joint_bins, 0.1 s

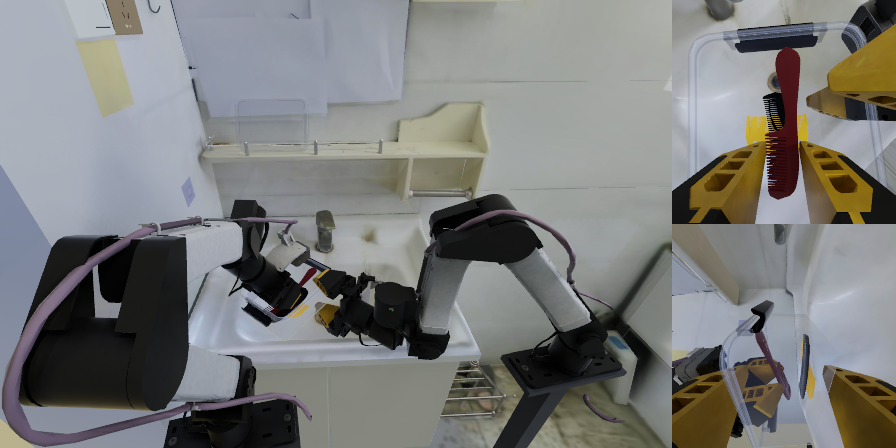R joints 74 133 45 87 32 90, 219 131 76, 75 66 -1, -1 -1 -100, 74. L joints -14 62 34 -38 18 34, 220 206 91, 32 -39 -86, -79 -62 -1, 32. Camera -280 197 577, 82 -17 -54, -20 -98 0

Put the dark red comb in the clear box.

128 128 128 128 128 128 182 128 128 128 128 128 128 121
